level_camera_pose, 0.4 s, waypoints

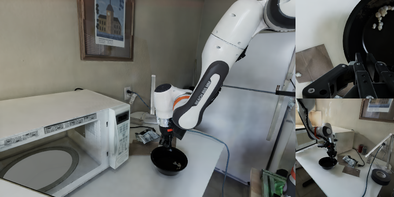R 136 436 651, 20 94 26, -54 33 -77, 15. Camera 522, 2 27 96, 100 -6 0
R534609413520594526446533423015

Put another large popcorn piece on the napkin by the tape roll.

R536610397521592534451540423015
